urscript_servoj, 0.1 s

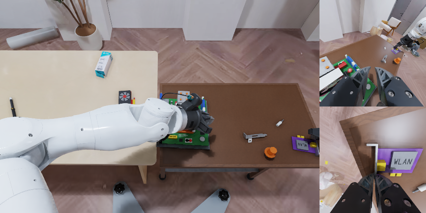R joints 8 -33 -66 -57 -58 -31 -10, 455 -541 15, 26 -5 -97, 15 99 -1, 3. L joints 15 -49 7 -107 -99 18 16, 439 -85 165, 39 -71 -58, -73 -63 28, 18. Camera 85 64 814, 51 3 -86, 5 -100 0
servoj([0.1363, -0.5826, -1.1464, -0.9928, -1.0188, -0.5469, -0.1772]) # right
rq_move(246) # right
servoj([0.2685, -0.8636, 0.1259, -1.8744, -1.7289, 0.3126, 0.2810]) # left
rq_move(200) # left

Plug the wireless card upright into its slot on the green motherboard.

servoj([0.2228, -0.5503, -1.1591, -1.0431, -1.0421, -0.5904, -0.1524]) # right
rq_move(255) # right
rq_move(197) # left
